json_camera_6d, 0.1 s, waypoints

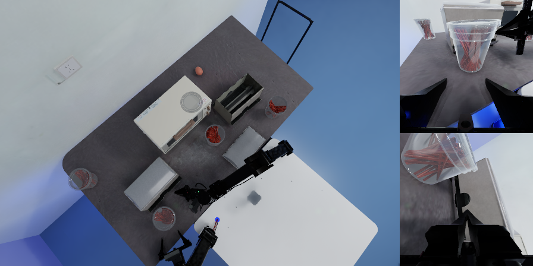R -119 304 1194, -95 0 30, -23 -62 -75, 0. L -148 527 1190, -39 -72 57, 91 -39 13, 87. Camera 1314, 0 -26 -96
{"right": {"position": [-0.119, 0.304, 1.194], "rotation": [-0.185, 0.784, -0.593, -0.233, -0.621, -0.748], "gripper": 0.000}, "left": {"position": [-0.148, 0.527, 1.190], "rotation": [-0.128, -0.575, -0.808, 0.914, -0.385, 0.129], "gripper": 0.087}}

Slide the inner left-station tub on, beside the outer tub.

{"right": {"position": [-0.119, 0.295, 1.193], "rotation": [-0.210, 0.822, -0.529, -0.224, -0.568, -0.792], "gripper": 0.000}, "left": {"position": [-0.138, 0.517, 1.191], "rotation": [-0.148, -0.564, -0.813, 0.915, -0.390, 0.104], "gripper": 0.088}}
